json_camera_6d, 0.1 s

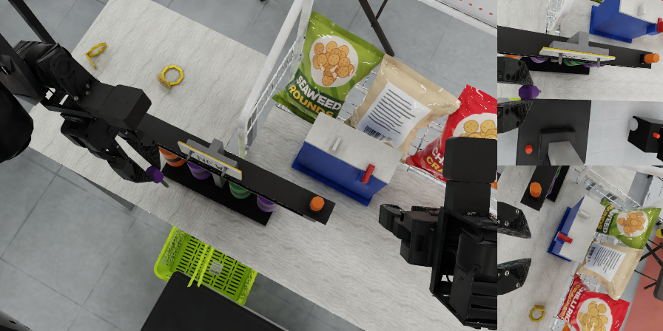R 230 67 684, 4 -15 99, 100 7 -3, 30. L -160 9 757, 38 52 76, -43 83 -35, 20. Camera 975, 0 -26 -96
{"right": {"position": [0.230, 0.067, 0.684], "rotation": [0.067, -0.987, -0.149, 0.997, 0.072, -0.025], "gripper": 0.030}, "left": {"position": [-0.160, 0.009, 0.757], "rotation": [0.816, 0.194, -0.544, -0.430, 0.832, -0.349], "gripper": 0.020}}

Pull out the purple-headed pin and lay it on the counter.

{"right": {"position": [0.230, 0.067, 0.684], "rotation": [0.067, -0.987, -0.148, 0.997, 0.071, -0.025], "gripper": 0.029}, "left": {"position": [-0.128, 0.059, 0.778], "rotation": [0.720, 0.124, -0.683, -0.464, 0.818, -0.340], "gripper": 0.008}}
